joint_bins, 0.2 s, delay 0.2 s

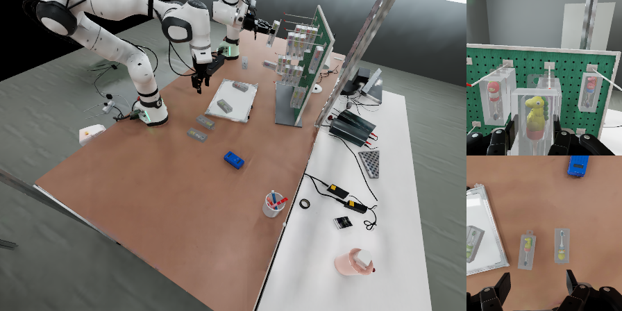R joints 52 -44 -36 -148 -24 107 31, 348 -467 317, -1 1 -100, 2 -100 -1, 72. L joints -53 24 -19 -88 88 91 -114, 511 8 482, 93 34 -17, 35 -94 4, 46. Camera 851 -1152 876, -24 55 -80, 88 47 6

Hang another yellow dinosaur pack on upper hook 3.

128 128 128 128 128 128 128 205 128 128 129 128 129 129 127 16
